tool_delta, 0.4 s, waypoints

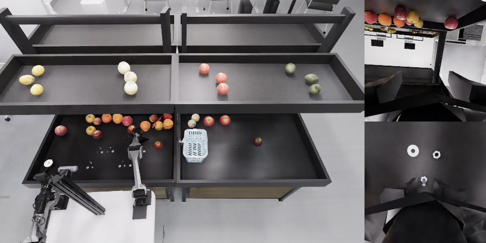R -368 1577 918, -1 100 1, -98 -1 -17, 28. L -902 1351 590, -12 15 98, -99 9 -13, 86. Camera 1627, 0 80 60, 100 0 0

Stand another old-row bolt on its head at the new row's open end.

R494498484501496501501 L500500500
